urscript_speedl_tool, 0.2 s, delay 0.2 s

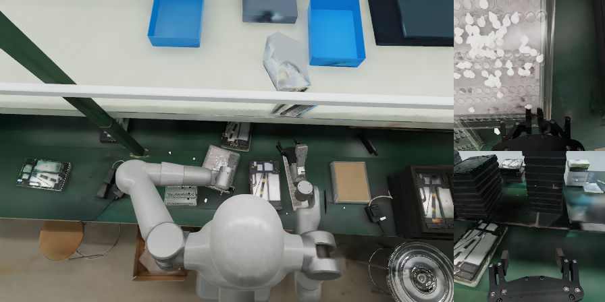R 277 1084 388, -11 29 95, 99 -1 12, 71. L -16 1231 195, 0 100 0, 96 0 -29, 9. Camera 1282, -1 95 30, 100 1 0

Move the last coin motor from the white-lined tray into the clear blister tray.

speedl(in_tool([0.000, 0.000, 0.000, 0.00, 0.00, 0.00]), a=5) # right
rq_move(0) # right
speedl(in_tool([-0.004, -0.012, -0.044, 0.00, 0.00, 0.00]), a=5) # left
rq_move(255) # left
